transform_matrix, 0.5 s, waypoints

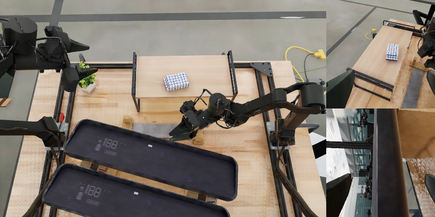R -39 -17 181, -47 88 -7, 8 -4 -100, 80. L 121 228 415, 35 -80 -50, -92 -40 0, 80. Camera -305 13 1015, 41 0 -91, 0 -100 0
right matrix: 0.877 0.080 -0.474 -0.039 0.478 -0.039 0.878 -0.017 0.051 -0.996 -0.072 0.181; gripper: 0.080
left matrix: 0.200 -0.916 0.347 0.121 -0.455 -0.401 -0.795 0.228 0.868 0.001 -0.497 0.415; gripper: 0.080

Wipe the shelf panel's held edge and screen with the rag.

right matrix: 0.834 0.377 -0.403 -0.017 0.439 -0.011 0.898 -0.063 0.335 -0.926 -0.174 0.257; gripper: 0.081
left matrix: 0.199 -0.916 0.347 0.121 -0.456 -0.400 -0.795 0.228 0.867 0.000 -0.498 0.415; gripper: 0.081
